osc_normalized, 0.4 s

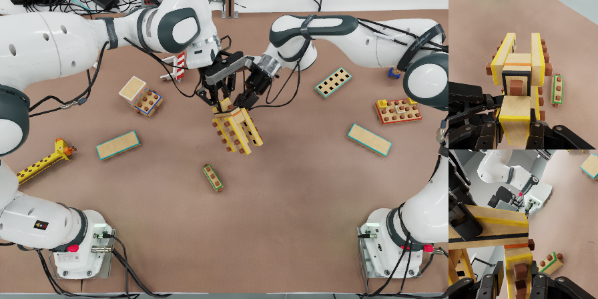R 351 2 181, -78 58 -23, 48 32 -82, 37. L 351 36 259, -43 -25 -87, -63 77 9, 32. Camera -89 23 1038, 35 1 -94, 0 -100 -1

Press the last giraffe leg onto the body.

[-0.003, -0.001, -0.005, 0.006, -0.004, -0.003, -0.11, 0.004, 0.001, 0.003, 0.000, 0.000, 0.000, 0.99]
